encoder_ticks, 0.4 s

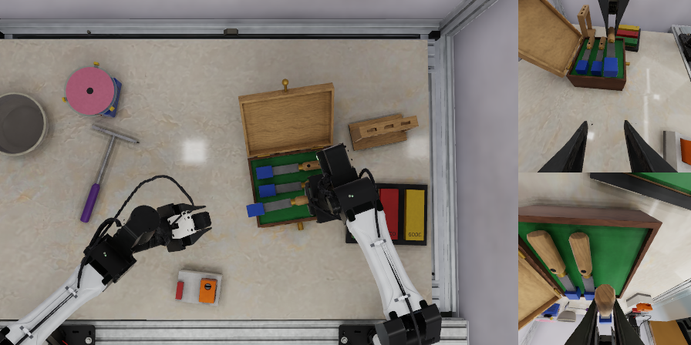R joints 21 112 96 -69 -17 99, 347 -219 119, -4 30 -95, -98 -20 -2, 20. L joints -43 102 63 0 25 20, 302 23 128, 22 -79 -57, -96 -27 -1, 47. Camera 355 -94 1230, 5 -1 -100, 0 -100 1
2281,3322,3137,1257,1853,3171,20,1562,3207,2763,2045,2334,2274,47

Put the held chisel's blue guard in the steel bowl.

2342,3381,3243,1207,1849,3212,0,1562,3207,2763,2045,2334,2274,48
